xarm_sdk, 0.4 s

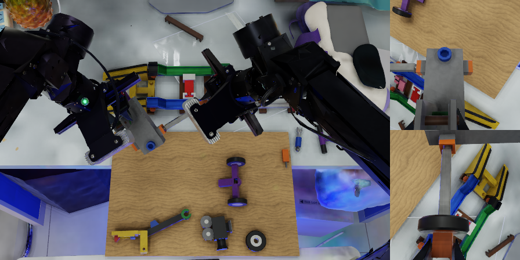R 325 -43 169, 17 55 -81, 68 53 50, 14. L 290 106 179, -3 -47 -88, -34 84 -43, 22. Camera -5 -2 855, 37 -2 -93, -4 -100 1
right.set_servo_cartesian([325.2, -42.8, 168.9, 148.2, -16.6, 138.0])
right.set_gripper_position(134)
left.set_servo_cartesian([289.7, 106.4, 179.2, -154.1, -10.5, -162.9])
left.set_gripper_position(211)

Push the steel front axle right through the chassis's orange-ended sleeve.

right.set_servo_cartesian([324.0, -40.1, 167.2, 148.2, -16.4, 137.8])
right.set_gripper_position(0)
left.set_servo_cartesian([289.8, 106.3, 179.2, -154.1, -10.5, -162.9])
left.set_gripper_position(0)
